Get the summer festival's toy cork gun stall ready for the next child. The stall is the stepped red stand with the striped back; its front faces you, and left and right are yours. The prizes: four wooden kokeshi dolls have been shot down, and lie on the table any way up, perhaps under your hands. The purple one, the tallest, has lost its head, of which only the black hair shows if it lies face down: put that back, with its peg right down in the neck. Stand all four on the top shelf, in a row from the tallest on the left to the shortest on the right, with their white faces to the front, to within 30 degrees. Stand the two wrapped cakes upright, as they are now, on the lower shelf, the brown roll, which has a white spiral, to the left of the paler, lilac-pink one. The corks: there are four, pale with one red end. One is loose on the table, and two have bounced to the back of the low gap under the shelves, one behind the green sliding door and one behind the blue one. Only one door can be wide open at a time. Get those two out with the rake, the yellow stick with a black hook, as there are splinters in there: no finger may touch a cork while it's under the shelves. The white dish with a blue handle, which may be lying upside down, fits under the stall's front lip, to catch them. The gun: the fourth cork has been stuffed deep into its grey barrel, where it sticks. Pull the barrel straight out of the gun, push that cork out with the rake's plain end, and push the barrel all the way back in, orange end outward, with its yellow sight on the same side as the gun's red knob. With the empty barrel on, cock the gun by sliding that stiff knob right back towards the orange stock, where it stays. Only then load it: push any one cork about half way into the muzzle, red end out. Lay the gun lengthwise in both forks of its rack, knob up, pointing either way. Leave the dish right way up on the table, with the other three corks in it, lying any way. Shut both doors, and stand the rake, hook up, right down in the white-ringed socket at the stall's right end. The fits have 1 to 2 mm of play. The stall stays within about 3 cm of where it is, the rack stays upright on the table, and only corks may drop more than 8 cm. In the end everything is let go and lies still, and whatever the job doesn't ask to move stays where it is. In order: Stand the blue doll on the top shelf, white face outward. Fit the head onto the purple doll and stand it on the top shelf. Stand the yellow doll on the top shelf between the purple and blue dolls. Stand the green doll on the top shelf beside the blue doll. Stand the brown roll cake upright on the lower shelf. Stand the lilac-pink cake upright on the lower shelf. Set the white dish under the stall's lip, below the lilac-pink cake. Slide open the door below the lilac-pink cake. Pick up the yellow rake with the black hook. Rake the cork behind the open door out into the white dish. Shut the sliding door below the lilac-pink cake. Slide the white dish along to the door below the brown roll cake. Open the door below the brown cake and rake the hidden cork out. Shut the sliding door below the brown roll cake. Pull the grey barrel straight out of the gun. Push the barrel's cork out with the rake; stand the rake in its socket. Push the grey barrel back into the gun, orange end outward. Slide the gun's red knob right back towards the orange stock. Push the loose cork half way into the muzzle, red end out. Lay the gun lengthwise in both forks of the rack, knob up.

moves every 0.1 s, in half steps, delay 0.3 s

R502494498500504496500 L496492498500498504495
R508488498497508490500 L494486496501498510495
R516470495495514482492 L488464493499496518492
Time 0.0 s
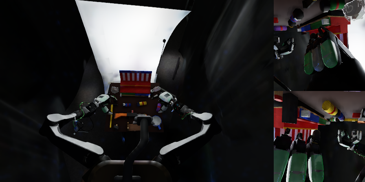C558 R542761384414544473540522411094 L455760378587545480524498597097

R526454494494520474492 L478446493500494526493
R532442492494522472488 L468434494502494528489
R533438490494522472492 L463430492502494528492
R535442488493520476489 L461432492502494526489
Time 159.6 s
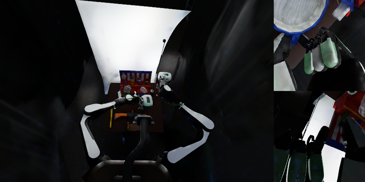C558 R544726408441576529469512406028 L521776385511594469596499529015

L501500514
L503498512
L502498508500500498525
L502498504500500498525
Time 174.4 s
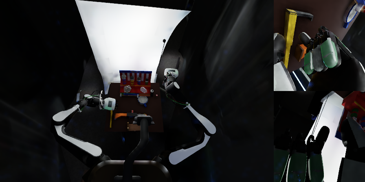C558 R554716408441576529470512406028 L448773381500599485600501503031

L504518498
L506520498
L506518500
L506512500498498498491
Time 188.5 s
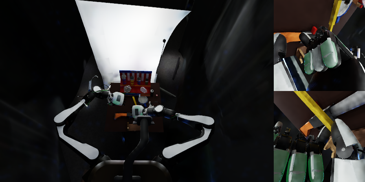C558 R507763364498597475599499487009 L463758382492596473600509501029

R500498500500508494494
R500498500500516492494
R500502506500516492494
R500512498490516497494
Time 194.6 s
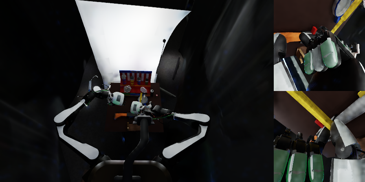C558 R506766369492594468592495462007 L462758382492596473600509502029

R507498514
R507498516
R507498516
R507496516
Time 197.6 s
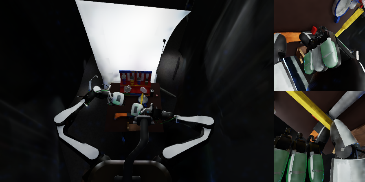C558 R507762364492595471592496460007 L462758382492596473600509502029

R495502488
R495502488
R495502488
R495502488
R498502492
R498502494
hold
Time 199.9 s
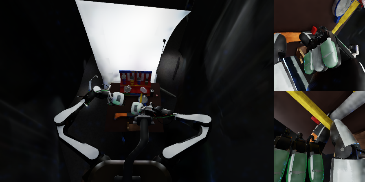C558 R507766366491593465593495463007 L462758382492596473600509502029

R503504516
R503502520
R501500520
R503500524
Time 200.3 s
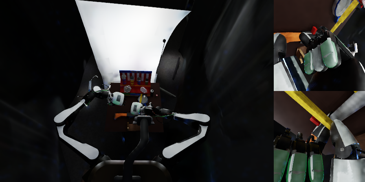C558 R506768367491592463593495464007 L462758382492596473600509502029

R504498530
R506496528506504500496
R500500500500500500496
R500500500
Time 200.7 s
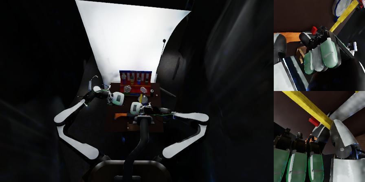C558 R505769367491591460593494465007 L462758382492596473600509502029

hold
R502500504
R500498504
R502494500
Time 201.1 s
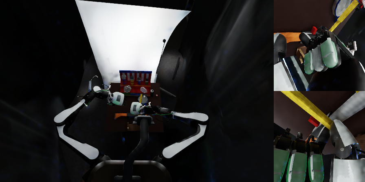C558 R505769367491591460594493465006 L462758382492596473600509502029

R502488496
R505476488504504500496
R507466480508504502496
R507468482512498499496
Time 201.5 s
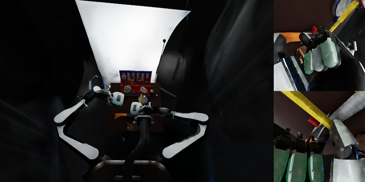C558 R505769367491591460593493465006 L462758382492596473600509502029

R507472486508500500496
R506484494
R504492502
hold
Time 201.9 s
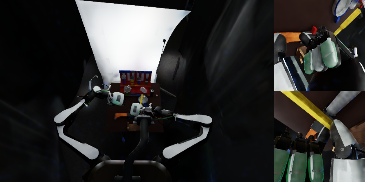C558 R506764363490592462593495463006 L462758382492596473600509502029

hold
hold
hold
R512500497502504502496 L514498505504502500500
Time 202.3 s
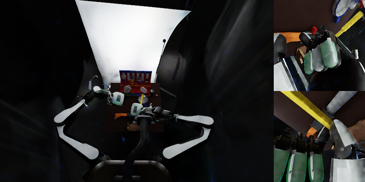C558 R506762362490593464593495463006 L462758382492596473600509502029

R524500495502508504496 L529494508506504502500
R549500489506514506496 L553490515510506503496
R567502486506518506496 L575486518514508503500
R571502486506520504496 L583486515514510501500
R573500488508516504496 L585488515516510501494
R577498487508512502496 L585492517516510501494
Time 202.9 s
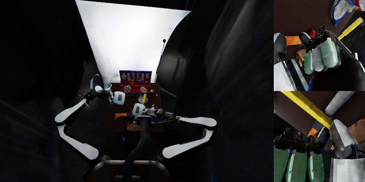C558 R511762361485593468590500457006 L465758385489597478599512502029

R583498489510510497496 L589492517516510503500
R558498497506508498496 L562494506510508501500
R556498493 L565494508510508499494
R564498490504500498496 L573498514512508501494
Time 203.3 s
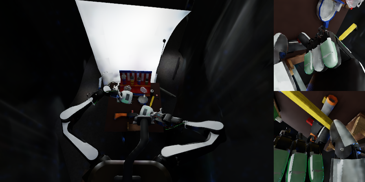C558 R523762358478594472586505449006 L479756389486598489599514499025

R577500487506498494496 L583498519516508503495
R558500495504502494496 L565498508510508501500
R558498497502498494496 L566500506510508501494
R562496490500492496496 L573504514514508503494
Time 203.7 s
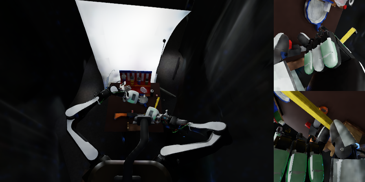C558 R533762355478594474585506448006 L490756392484599498599516496020

R577498487500488492496 L583506519516508503500
R558498497500494494496 L562504506508508502500
R552498497498494494496 L566508502508508502500
R554498493494488496496 L571512510512508503500
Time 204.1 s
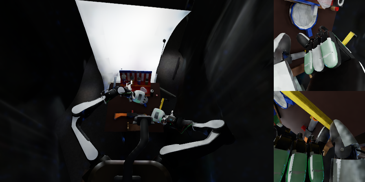C558 R543763352481594472587504451006 L501756396482598508598519494014

R561500488492484494496 L579514517516508503500
R548500499498490494496 L562510504508506502500
R530498502500494496496 L558510501506506502494
R518500499498496498496 L554512505508506502494
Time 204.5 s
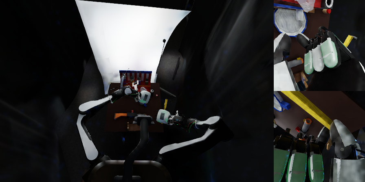C558 R551762350484593468590501456006 L510757398480597514598521492014

R514500497 L551512507510506501500
R514500499498498498496 L546510503508506502500
R510500499 L538508500504504502500
R510500499498496498496 L532506500504504502500
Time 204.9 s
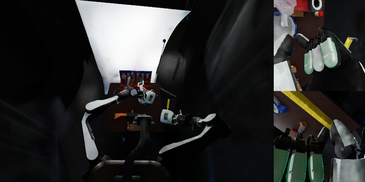C558 R559762349488593465592497461006 L520759401479595522597523491005

R506500500 L526506500504504502496
R504500502 L524506501
L522506501504502500500
L522504501
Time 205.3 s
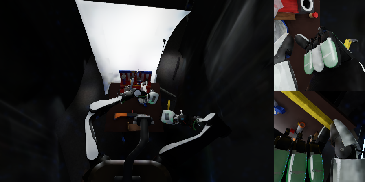C558 R560763349489593464592496462006 L526761402479594525596524490005

L520504501504502500500
L514502499
L510502497
L506500498
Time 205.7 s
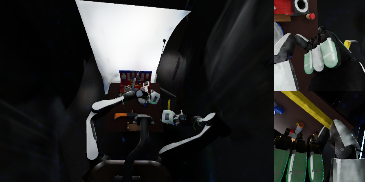C558 R561763349490592463593495463006 L529762403479594528596525489000

L506500498
L504500498
L504500498
L504500498
L504500498
L504500500
L504500500
L504500498
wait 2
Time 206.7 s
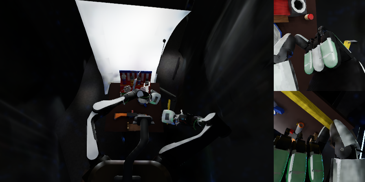C558 R561763349490593463593495463006 L530762403479593529596525489000

L502512506
L505526514
L485534517
L467536516
L441522512
L424510507
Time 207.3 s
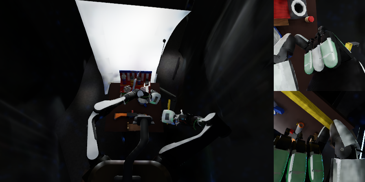C558 R561763349490593463593495463006 L530765405479593530596525489000

L431500512
L431500512
L430500508
L442502507
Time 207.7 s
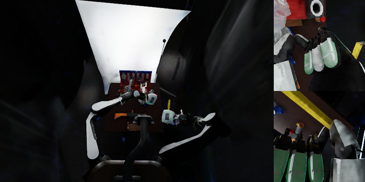C558 R561763349490593463593495463006 L523768406480593529596525487000

L450502507
L456502505
L466502506
L478502505
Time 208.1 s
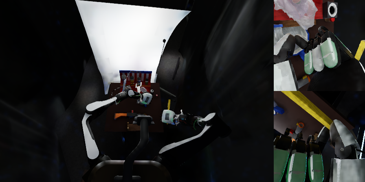C558 R561763349490593463593495463006 L515768406480594529596524487000

L494490494
L503478486
L509468481
L515462479
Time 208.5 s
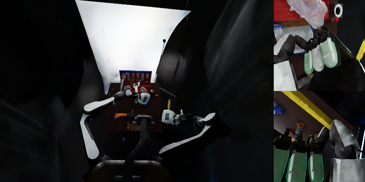C558 R561763349490593463593495463006 L510768406480594529596524488000

L509474487
L502488496
L496496502
L494498504
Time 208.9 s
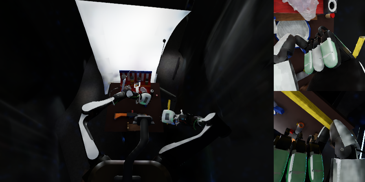C558 R561763349490593463593495463006 L512763403479593529596525488000

L496498502
hold
hold
hold
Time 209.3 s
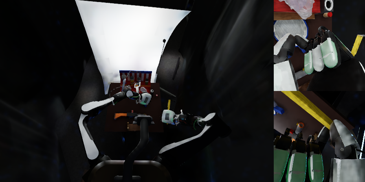C558 R561763349490593463593495463006 L512762402479593529596525488000

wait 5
L500506504
L499510510
L497522518
L493536524
L491534517
L487526509
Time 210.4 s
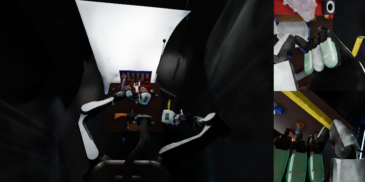C558 R561763349490593463593495463006 L511763403479593529596525489000

L482512503
L472510502
L470510498
L464510498
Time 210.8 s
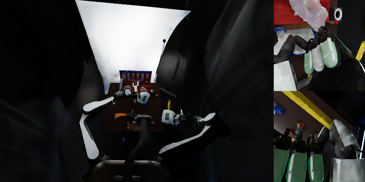C558 R561763349490593463593495463006 L509767408480593530596524489000

L474510498
L482510497
L497488480
L504466464494500502500
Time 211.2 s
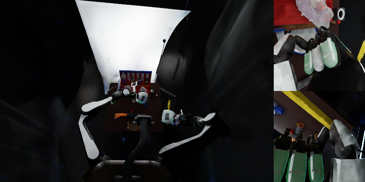C558 R561763349490593463593495463006 L506767408480593531596524488000

R488496503500500504496 L504458464484498497514
R478492503498498508496 L506454472475494489508
R454484509495494512496 L501464480469492490511
R437476514495490516496 L495470486469492490510
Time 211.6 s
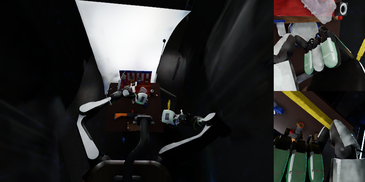C558 R561763349490592463593495463006 L505765403478594526596525488000

R447478521503492514496 L494480494480494493508
R445482519501492512496 L498482492480494493513
R437484514495490510496 L499482486473492492512
R437484520499490510496 L499482490478494493509
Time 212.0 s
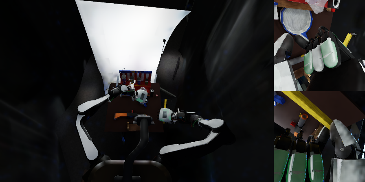C558 R552759350483590459594502466006 L505758399484599506598516490005

R431486520500490508496 L500480492478494493513
R427488518498490504496 L503478486473494492512
R433488518500490504496 L503480488479496491509
R427492518500490500496 L503482488480496493513
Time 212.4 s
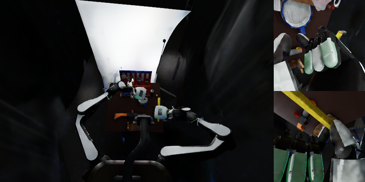C558 R542756352480586454595506471006 L503755397489599488599510493013

R423496515496490496496 L501482486476494493511
R429496516500490498496 L501484490480494493509
R425498517502490496496 L504488494488496495508
R425504515500492492496 L504492494490498497507
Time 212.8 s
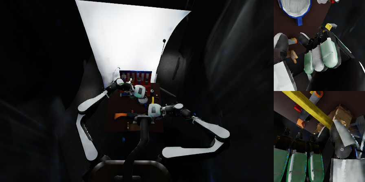C558 R531755354482584449596504474006 L503752394495596471600504497023

R427502516502492492496 L504492494492500496506
R434504510502492494496 L504494498496500498505
R444504509502494496496 L504498500
R454506507502496496496 L504498500
